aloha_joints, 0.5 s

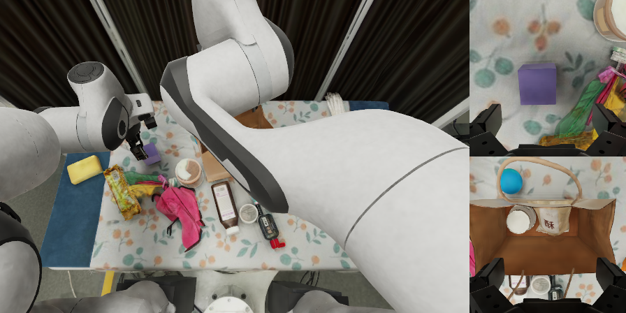R joints 8 -7 21 -120 0 114 -34, 457 7 326, 4 -4 -100, 32 -95 5, 85. L joints 5 0 1 -145 1 144 25, 455 299 128, -1 1 -100, -90 -44 1, 85. Camera 115 -19 878, 38 3 -92, 5 -100 -1
[0.090, 0.004, 0.016, -2.523, 0.012, 2.517, 0.431, 1.00, 0.142, -0.123, 0.372, -2.091, -0.004, 1.995, -0.601, 1.00]

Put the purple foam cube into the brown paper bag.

[0.093, 0.073, 0.017, -2.499, -0.005, 2.571, 0.408, 1.00, 0.144, -0.141, 0.360, -2.052, 0.049, 1.920, -0.655, 1.00]
